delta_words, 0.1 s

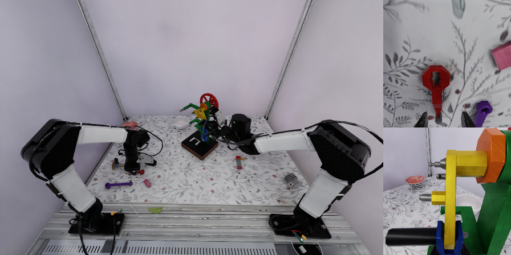R 66 435 552, -73 12 68, 68 -2 73, 18. L -311 629 413, -16 99 -6, 22 -2 -98, 32. Camera 666, -1 64 77, 100 2 0

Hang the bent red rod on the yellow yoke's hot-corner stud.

R tipaway 0 close 4 L right 2 down 8 away 8 tipaway 2 open 1
